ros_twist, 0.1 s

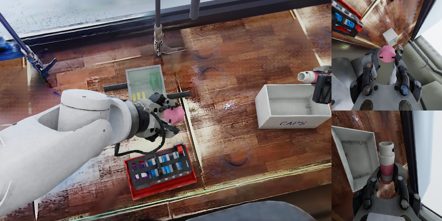R 488 -461 182, 67 35 -66, 75 -27 61, 33. L 424 -28 282, 21 -66 -72, 78 -34 53, 41. Camera 188 38 898, 37 -8 -92, -21 -98 0

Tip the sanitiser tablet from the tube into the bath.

right_twist: {linear: {x: -0.021, y: 0.141, z: -0.001}, angular: {x: 0.14, y: 0.14, z: 0.15}}
right_gripper: {position: 0.000}
left_twist: {linear: {x: 0.000, y: 0.000, z: 0.000}, angular: {x: 0.00, y: 0.00, z: 0.00}}
left_gripper: {position: 0.000}
